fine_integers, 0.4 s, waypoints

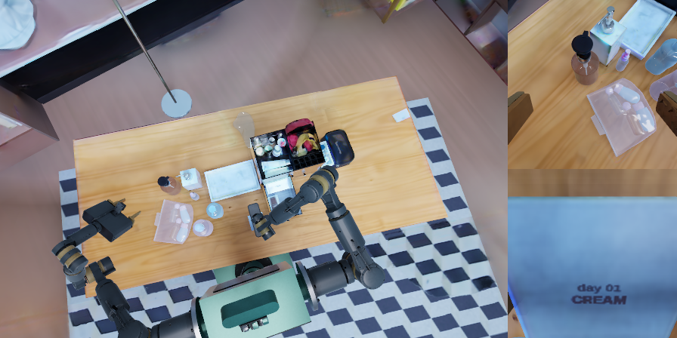R 275 -103 64, -1 0 -100, -100 3 1, 71. L 472 353 341, 36 -53 -77, -82 -57 0, 72. Camera 227 -75 1475, 21 -7 -98, -31 -95 0
27543,-10291,6422,21789,-22564,-56,7142,47163,35338,34100,23828,-12418,8597,7200

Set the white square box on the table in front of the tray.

27560,-10334,6584,21803,-22568,-61,7200,47219,35577,34160,23846,-12352,8663,7200
